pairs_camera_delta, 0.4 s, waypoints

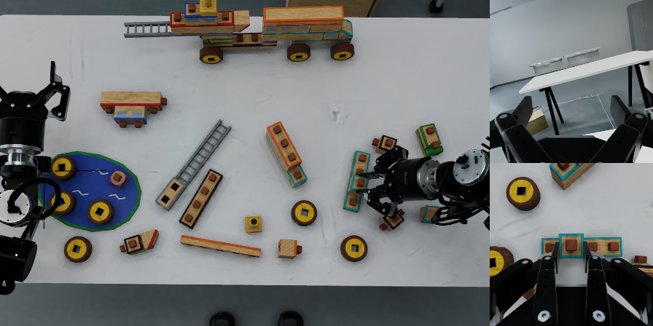R 237 42 971, -47 10 88, 27 -93 25, 31. L -386 -181 864, -3 -98 19, 97 2 25, 88. Camera 1005, 0 -26 -97

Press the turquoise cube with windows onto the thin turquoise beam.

R: position x=+2 y=+3 z=+8 rotation rx=+0.4 ry=+0.0 rz=-0.4 grip=-31
